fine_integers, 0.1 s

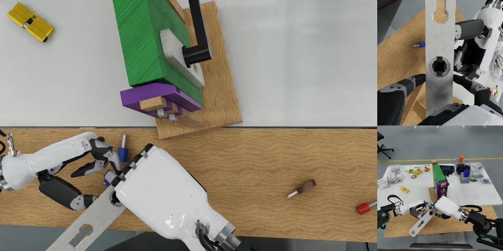R 258 56 224, 6 64 -77, 53 63 57, 37, tips -3 107 205, -4 164 212, -13 120 143, -34 125 144, -52 130 146. L 253 79 206, -43 -90 -10, 90 -43 3, 23, tips 11 114 205, 12 157 210, 20 119 144, 41 125 145, 59 131 146. Camera 317 -162 859, 6 22 -97, 12 -97 -21
25835,5606,22393,-8137,-27126,-10090,3718,-322,10676,20488,-403,16425,21170,-1275,12024,14343,-3383,12453,14444,-5192,13038,14623,25334,7929,20577,16272,9892,-14414,2250,1086,11395,20530,1223,15735,21003,2023,11927,14398,4057,12540,14493,5854,13073,14564

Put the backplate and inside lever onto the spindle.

25831,5610,22406,-8127,-27131,-10104,0,-318,10665,20489,-403,16408,21165,-1275,12024,14343,-3382,12454,14440,-5192,13038,14623,25329,7921,20792,16255,9918,-14391,0,1084,11326,20547,1224,15757,21012,2019,11931,14379,4057,12540,14493,5854,13073,14564
